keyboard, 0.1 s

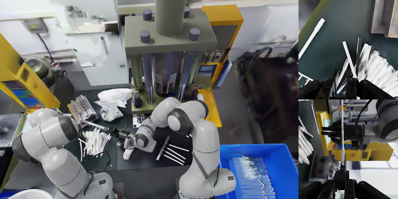R -318 1136 481, -93 2 36, -2 -100 2, 16. L -563 1240 459, 5 100 -7, 77 1 64, 20. Camera 1327, -2 85 53, 100 2 0

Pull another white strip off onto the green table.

R> x16 L> f3 w2 q2
